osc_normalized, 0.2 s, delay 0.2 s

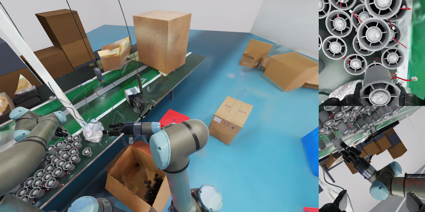R 364 231 335, 8 100 0, -82 7 57, 87. L 477 614 166, 18 -18 -97, 71 70 0, 51. Camera -89 -65 970, 69 -4 -72, -8 -100 -2

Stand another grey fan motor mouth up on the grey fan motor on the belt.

[0.000, 0.000, 0.000, 0.000, 0.000, 0.000, -1.00, 0.073, 0.199, 0.148, 0.004, 0.004, 0.088, 0.75]
